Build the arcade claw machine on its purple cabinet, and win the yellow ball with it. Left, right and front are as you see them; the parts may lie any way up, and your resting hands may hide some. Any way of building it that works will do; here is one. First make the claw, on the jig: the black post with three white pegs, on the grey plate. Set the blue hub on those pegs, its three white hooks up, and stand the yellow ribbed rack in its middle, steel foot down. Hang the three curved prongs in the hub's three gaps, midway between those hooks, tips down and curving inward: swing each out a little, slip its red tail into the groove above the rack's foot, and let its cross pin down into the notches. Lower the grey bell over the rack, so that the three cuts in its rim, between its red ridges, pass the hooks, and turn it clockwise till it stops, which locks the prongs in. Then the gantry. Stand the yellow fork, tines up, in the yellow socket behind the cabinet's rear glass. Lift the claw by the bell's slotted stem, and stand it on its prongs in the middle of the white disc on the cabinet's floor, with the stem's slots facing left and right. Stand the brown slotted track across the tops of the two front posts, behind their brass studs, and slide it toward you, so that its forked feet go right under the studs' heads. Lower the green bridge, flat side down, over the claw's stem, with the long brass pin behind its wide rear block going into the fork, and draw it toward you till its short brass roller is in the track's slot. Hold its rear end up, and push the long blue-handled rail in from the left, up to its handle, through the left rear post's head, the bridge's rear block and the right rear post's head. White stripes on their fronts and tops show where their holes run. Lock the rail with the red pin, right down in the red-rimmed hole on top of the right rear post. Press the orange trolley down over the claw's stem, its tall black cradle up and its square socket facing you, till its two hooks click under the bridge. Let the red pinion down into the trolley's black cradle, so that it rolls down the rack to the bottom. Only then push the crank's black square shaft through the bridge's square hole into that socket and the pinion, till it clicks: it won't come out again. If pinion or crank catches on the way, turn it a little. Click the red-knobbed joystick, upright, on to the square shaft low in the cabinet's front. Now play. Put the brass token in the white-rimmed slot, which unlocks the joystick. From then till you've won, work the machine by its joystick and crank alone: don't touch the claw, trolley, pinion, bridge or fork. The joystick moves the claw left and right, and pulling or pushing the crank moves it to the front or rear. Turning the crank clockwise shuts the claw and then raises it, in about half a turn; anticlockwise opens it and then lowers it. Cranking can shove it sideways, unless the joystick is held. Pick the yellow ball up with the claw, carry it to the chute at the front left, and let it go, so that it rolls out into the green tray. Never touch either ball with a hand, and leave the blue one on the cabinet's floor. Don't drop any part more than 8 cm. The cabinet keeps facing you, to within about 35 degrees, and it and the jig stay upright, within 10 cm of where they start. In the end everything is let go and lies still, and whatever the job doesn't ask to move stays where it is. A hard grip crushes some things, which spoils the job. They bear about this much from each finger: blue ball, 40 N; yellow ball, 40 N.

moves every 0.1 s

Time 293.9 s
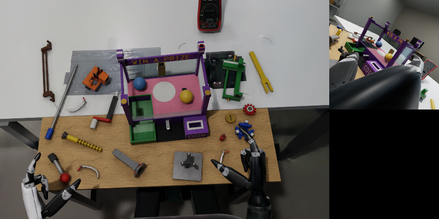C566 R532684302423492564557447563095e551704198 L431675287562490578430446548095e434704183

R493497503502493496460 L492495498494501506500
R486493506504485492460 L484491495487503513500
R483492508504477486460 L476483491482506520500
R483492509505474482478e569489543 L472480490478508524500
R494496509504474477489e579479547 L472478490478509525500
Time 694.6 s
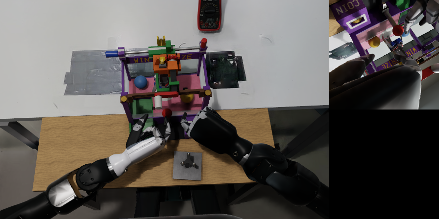C566 R510675321462553576416447495037e595675254 L488685323520499598597489480044e402682251

R476443503494494534500 L518493510
R476445503494494533500 L512503510
R476461504496495527500 L505506507
R475474503497496521500 L502502502
R476493502498498512500
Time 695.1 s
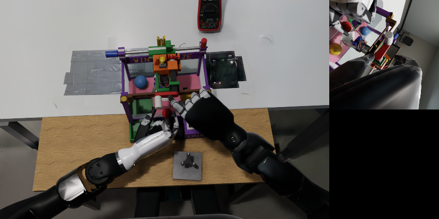C566 R500657322437539567445416496037e586679257 L492685326519499598597489481044e407683255

R478504502500500505500
R487505502
R494501500
hold
hold
hold
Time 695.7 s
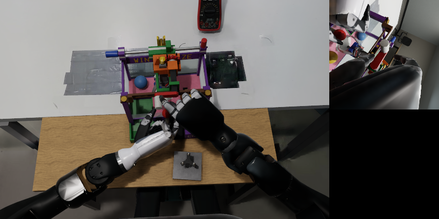C566 R495658322435537566449414497037e581682258 L492685326519499598597488481044e407683255

R496502501 L501504502
R494505500 L502508503
R493507500 L503509503
R495505500 L503507501
R495504500 L503507501
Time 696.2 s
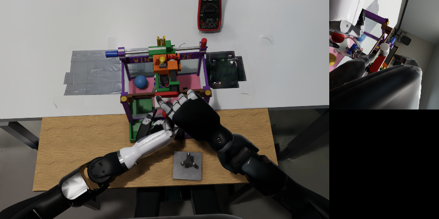C566 R493659322435536567449414496037e579683258 L493686327519498598597488481044e409684255

R494504500 L503507502
R493505500 L504508502
R494505500 L504508502
R496503499 L503505501
R498502500 L501503500
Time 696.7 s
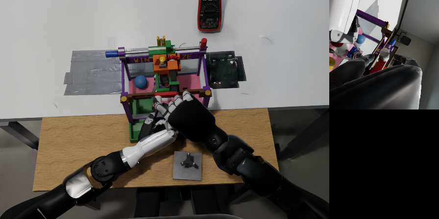C566 R490661322435536567449414496037e577684258 L494689328519498598597488481044e411685255

hold
hold
hold
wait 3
R500501499501500501464 L500501499500501500460
R500501499501500501464 L500501499499501500460
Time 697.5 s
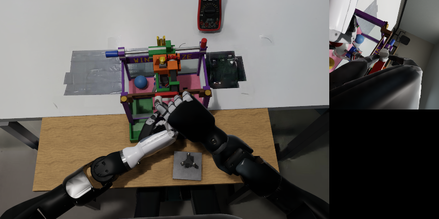C566 R490661322435534568450413495017e576684258 L494689328520498598597488480025e411685255

R500502499499500500488 L499501500499500500477
R500502499499500500488 L500501500500500500480
R500502499500499500488 L500501500500500500480
L499501500500500500480
R502495500
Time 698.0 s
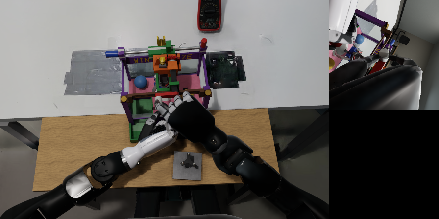C566 R490661322434534568450413495017e577684258 L494689328520498598597488480025e411685255

R503488501499500499490
R505483501
R506482500
R509481500
R511482500
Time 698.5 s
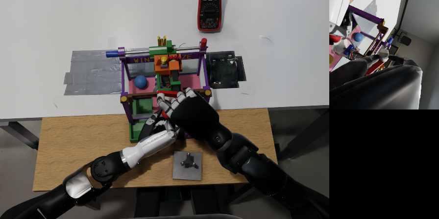C566 R492656322435536566450414498017e579682259 L494689328520498598597488480025e411685255

R513485501
R514486501
R516490501
R519492502
R521495503
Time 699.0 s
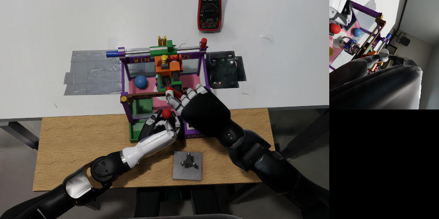C566 R498652322434535566450414496017e584679259 L494689328520498598597488480025e411685255

R521498503
R521503504
R520506503
R518511503
R517513503
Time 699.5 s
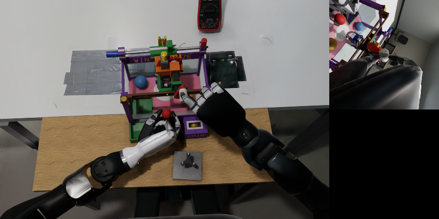C566 R505651322433533567451413494017e589678257 L494689328520498598597488480025e411685255

R515516504
R513520503
R510523503
R507526503498501497490
R504527502498501497490
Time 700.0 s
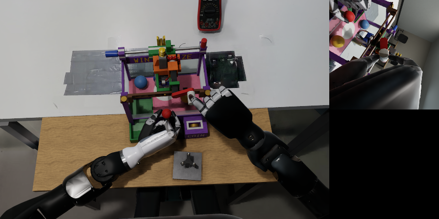C566 R510657323434532568452412494017e591679253 L494689328520498598597488480025e411685255

R501525501498500498490
R500517500e502500498
R500509500e503498500
R500503495
R501501489
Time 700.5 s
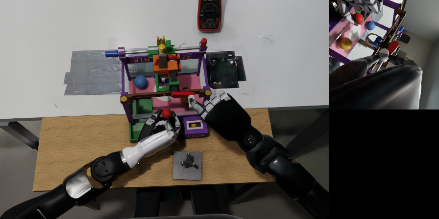C566 R510662323434534568451413496017e592680251 L494689328520498598597488480025e411685255

R501502485
R501502484
R501502484
R501502484
R501503490
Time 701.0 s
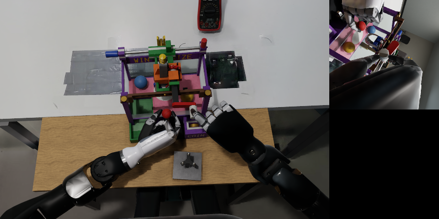C566 R511662316434534567451413496017e594681247 L494689328520498598597488480025e411685255

R500503496
R500502499
R500502499
R500502499
R500501498
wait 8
R499503500499500499524 L504499501499499503490
R498504501499500499524 L508498501499499505490
R505502496500500500516 L510498501499500507490
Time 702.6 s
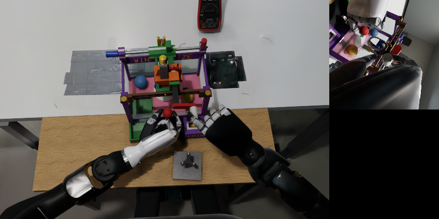C566 R510664315434537566449414497029e595681246 L495689328519500598598492481025e411684256

R514493493501501501505 L511499500500501506490
R520491489 L511500500500501506490
R523490489 L512500500500500506490
R522493495 L513501499500500506490e505489515
R520495500 L512501499500500506490e504487516
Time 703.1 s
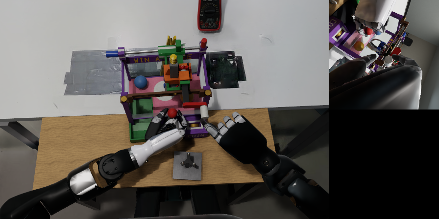C566 R518664310434537566448415497030e602678240 L499690329518502598598502482024e412681261

R519495503 L511501499499501506490
R519494504 L510501499499501506490
R518493504 L510501499499501506490
R518493504 L511502499499501505490
R518494504 L511502499499501505490
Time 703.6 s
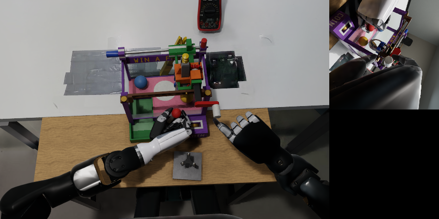C566 R525664311434537566448415497030e606675238 L502691329518505598598512482023e414677265

R518494504 L511503498499501505490e506487514
R512494503 L508501498e504488512
R507493503 L506500497
R503493503502501502500 L505500497
R502492503502501503500 L505500496
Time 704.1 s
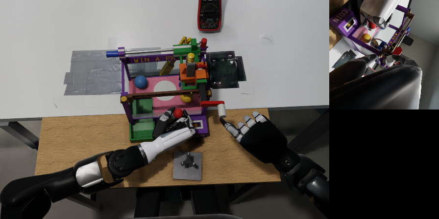C566 R528664311435538566448415497030e608673236 L503691330517506598597516482021e415674268

R502492503502501502500 L505500496
R502492503502501502500e502497503 L505500497
R502494502 L505500496
R501496502 L505500496
R501498501 L505500496
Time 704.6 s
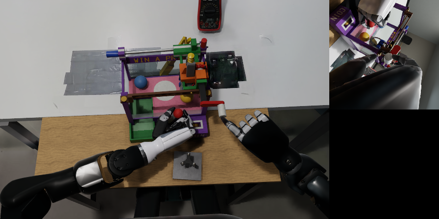C566 R529663311435536566449414496030e608673237 L503691330517506598597516482021e415674268

R501498501 L505500496
L505500497
L505500497
L505500496
L505500496
R498498504 L503500498
R497496508 L501500499
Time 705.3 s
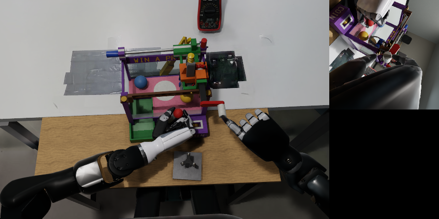C566 R529662312435536567449414496030e608672237 L503691330517506598597516482021e415674268

R498497507
R497500506 L501500500500500500490
R496503506 L500501501e499492506
R495503506 L499500501e499491507
R495503506
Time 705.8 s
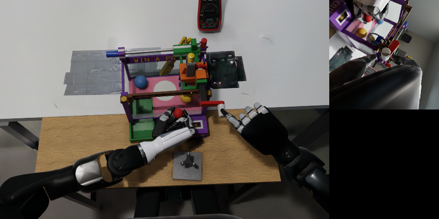C566 R529661316435535568450414496030e607672240 L503691330518506598597516481021e414672270

R494503506e498497509
R494503505e499496509
R497500503
R499498502
hold
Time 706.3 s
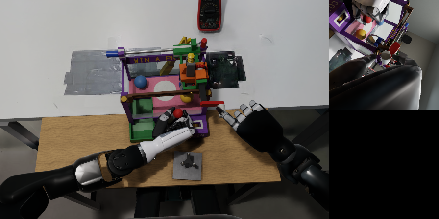C566 R527662317435536567449414496030e606672243 L503691330518506598597516481021e414672270

hold
hold
R500501500500500501467
R500501500500500501467
R500501500499500500488
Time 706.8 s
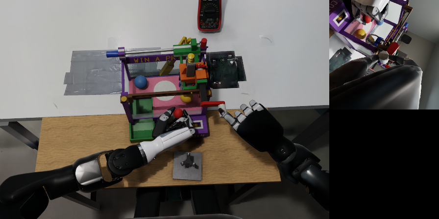C566 R527662317434535567450414496017e606671243 L503691330518506598597516481021e414672270

R500500500500500500488
R500500500500500500488
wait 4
R501494500
R501487500
R498484500
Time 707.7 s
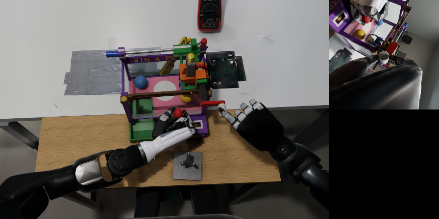C566 R526661317435536566450414497017e606671243 L503691330518506598597516481021e414672270

R496481500
R493481499
R490482499
R487485499
R486487499
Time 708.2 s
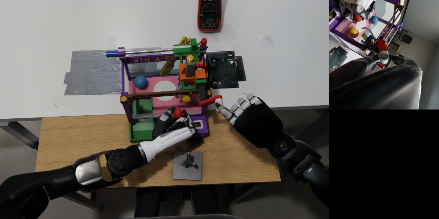C566 R523654317435537567449414497017e606669246 L503691330518506598597516481021e414672270

R484490498
R483490498
R481494498
R481497498
R481501498
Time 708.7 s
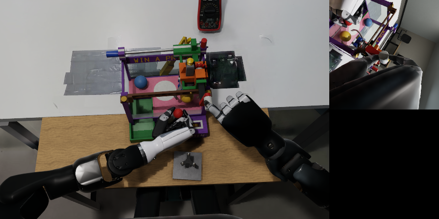C566 R516651317435535567450414497017e602671250 L503691330518506598597516481021e414672270

R481504498
R482509498
R484512498
R486514498
R488516498
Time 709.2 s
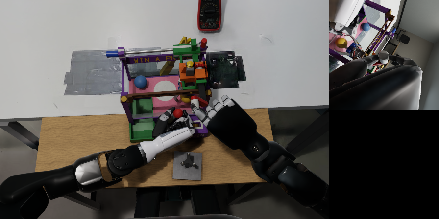C566 R510654316435534567450414495017e597675252 L503691330518506598597516481021e414672270

R490518498
R493520499
R496521499
R499521500
R500516500
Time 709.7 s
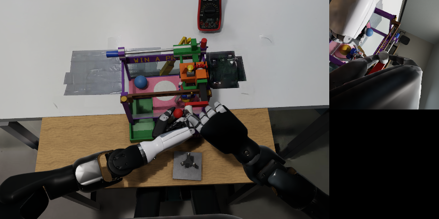C566 R507661316434534567450413496017e594679250 L503691330518506598597516481021e414672270

R501509500
R501504500
R501502500
R500502500
R500503500
R500502500
hold
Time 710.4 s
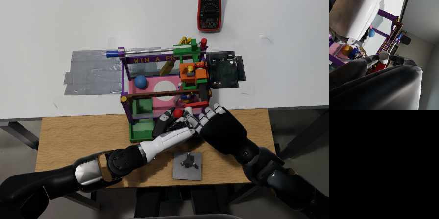C566 R507662316434535567450414496017e594679250 L503691330518506598597516481021e414672270

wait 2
R501494501
R501488502
R501483501
R503479501
R507478500
R509479500
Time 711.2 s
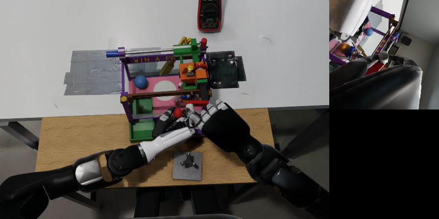C566 R508658316434536566450414497017e595677251 L503691330518506598597516481021e414672270

R512482501
R514483501
R516488501
R518490501
R519494501
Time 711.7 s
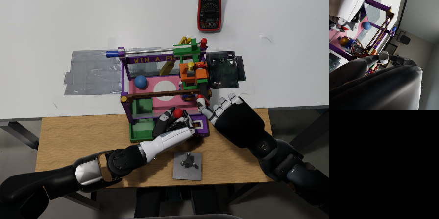C566 R514651316434535566450413496017e600672251 L503691330518506598597516481021e414672270

R519497501
R518501501
R518504501
R517507501
R516509501
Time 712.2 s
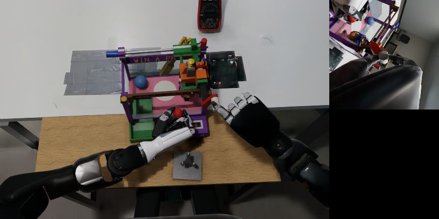C566 R522652317434534567450413495017e605670247 L503691330518506598597516481020e414672270

R513512500
R512515500
R509517500
R506518500
R503519499
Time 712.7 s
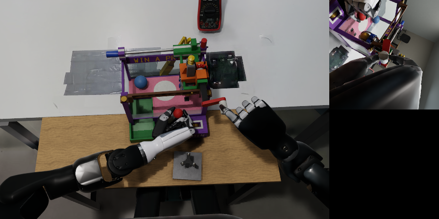C566 R527658317434534567451413496017e607670244 L503691330518506598597516481020e414672270

R500519499
R500513499
R499507499
R499504499
R498503499
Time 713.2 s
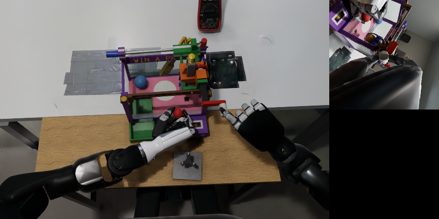C566 R527662317435534568451413496017e606672243 L503691330518506598597516481020e414672270

R499503499
R499503499
R499502499
R499501499
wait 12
R500498501500500500524 L497500500500500496490
R501496502500500500524 L494499499500501493490
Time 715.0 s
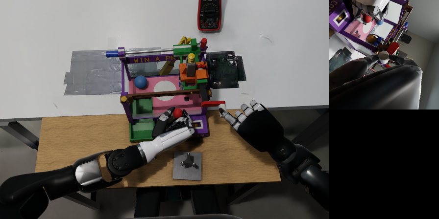C566 R527663317434535567450414496023e606672242 L502691330518505598597513481020e414672269

R504495496500500500516 L493499499500501492490
R508491492502501501505 L492498499500500493490
R507491489 L491498500500500493490
R503492489 L489498499501500493490
R495492494 L487499500501500494490
